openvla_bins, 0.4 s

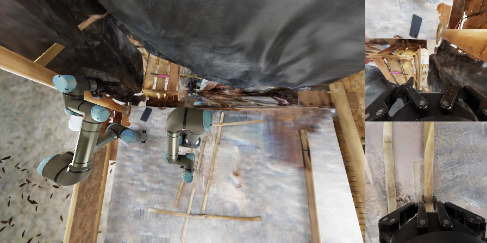R 46 442 1015, 2 18 98, -96 -27 7, 25. L -519 -276 750, 5 -34 94, -100 -4 4, 88. Camera 1103, -3 -15 -99

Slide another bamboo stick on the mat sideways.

116 166 119 127 128 126 1 128 128 128 128 128 128 255
